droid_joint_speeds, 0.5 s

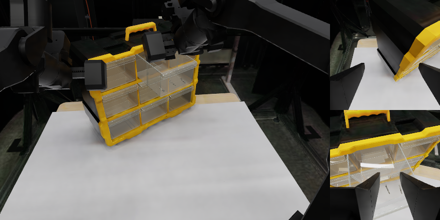R joints 30 96 105 -50 11 9, 412 -28 312, 74 21 -64, 27 -96 1, 31. L joints -1 69 73 -44 -1 0, 351 225 272, 77 0 -64, -1 -100 -1, 85. Camera -106 40 538, 78 -7 -62, -8 -100 0

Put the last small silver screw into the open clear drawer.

[-0.48, -0.22, 0.09, -0.28, -0.37, -0.31, 0.65, 0.00, 0.00, 0.00, 0.00, 0.00, 0.00, 0.01]
